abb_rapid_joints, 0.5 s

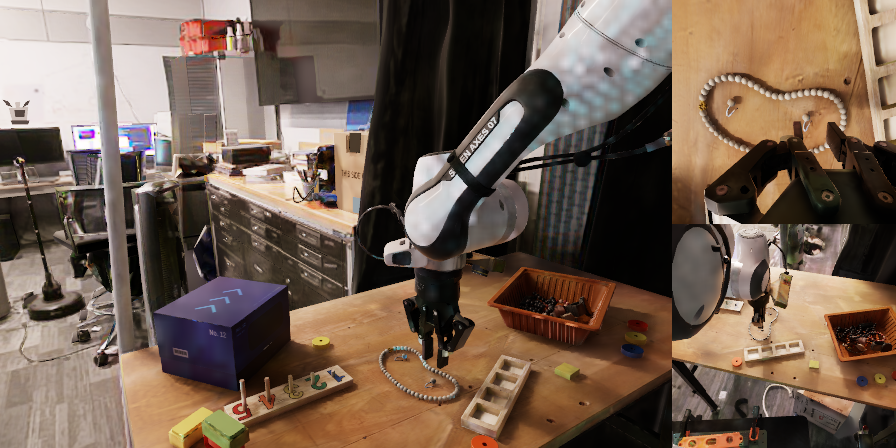R joints -15 9 3 -133 0 143 -95, 508 -105 55, 0 -1 -100, -99 13 0, 25. Camera 128 478 466, 70 -67 -25, -69 -72 -3
MoveAbsJ [-14.9,9.5,3.1,-133.3,-0.1,142.5,-94.7], vmax, fine, tool0;
g_MoveTo 25.2;

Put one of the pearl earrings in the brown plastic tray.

MoveAbsJ [-15.1,12.7,3.1,-133.3,-0.3,145.7,-94.9], vmax, fine, tool0;
g_MoveTo 25.4;
